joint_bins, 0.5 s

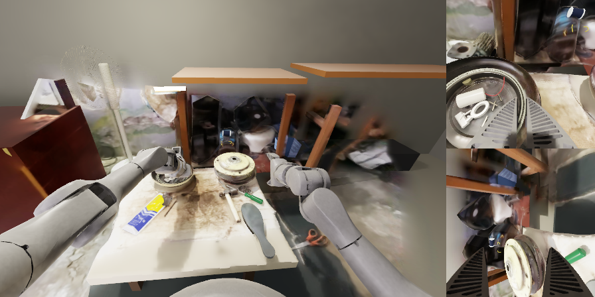R joints -39 -26 -22 -113 109 26 -54, 692 -190 186, 86 5 -51, -50 -4 -86, 119. L joints -2 21 43 -48 -64 38 19, 813 210 58, 69 -5 -72, 3 -99 10, 15. Base. Camera 37 26 665, 87 -1 -50, 0 -100 1

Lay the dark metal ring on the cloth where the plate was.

128 128 128 128 128 128 128 255 127 127 129 130 129 127 127 0 128 128 128
